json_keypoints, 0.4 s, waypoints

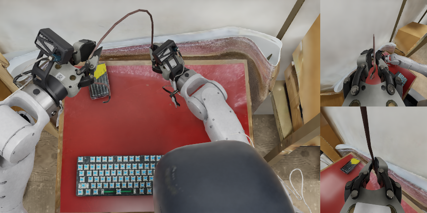R 638 26 176, 81 57 -15, 57 -82 0, 5. L 473 155 526, 70 -69 -18, -70 -71 0, 4. Camera 79 66 1284, 32 -4 -95, -12 -99 0
{"right": {"points": [541.2, -42.1, 194.0, 631.3, 36.2, 176.4, 645.4, 16.1, 176.4]}, "left": {"points": [388.8, 238.3, 546.6, 464.5, 146.8, 525.5, 481.6, 164.2, 525.6]}}

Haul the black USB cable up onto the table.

{"right": {"points": [537.6, -62.7, 240.2, 629.1, 13.9, 224.7, 640.6, -2.5, 224.6]}, "left": {"points": [390.7, 237.0, 532.8, 467.7, 146.9, 511.5, 481.8, 161.2, 511.5]}}
